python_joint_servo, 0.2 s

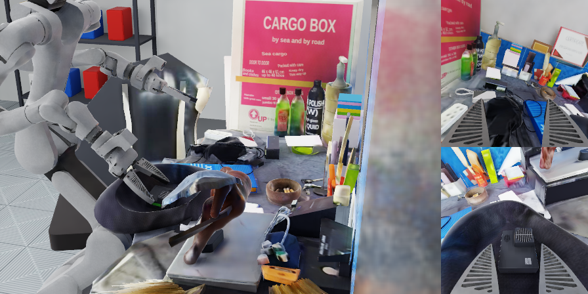R joints -112 3 2 -157 22 -64 -16, 396 -200 69, 75 4 -66, -11 -98 -19, 90. L joints 141 -16 -10 -168 -18 31 -12, 358 256 215, 94 -2 -35, 10 -95 31, 119. Camera 976 -1603 836, -24 89 -38, 97 26 0
right.servo_j([-1.963, 0.055, 0.028, -2.732, 0.377, -1.119, -0.272])
right.gripper.move(0.090)
left.servo_j([2.453, -0.287, -0.181, -2.927, -0.315, 0.540, -0.202])
left.gripper.move(0.119)

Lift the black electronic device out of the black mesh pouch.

right.servo_j([-1.977, 0.034, 0.021, -2.712, 0.388, -1.083, -0.287])
right.gripper.move(0.091)
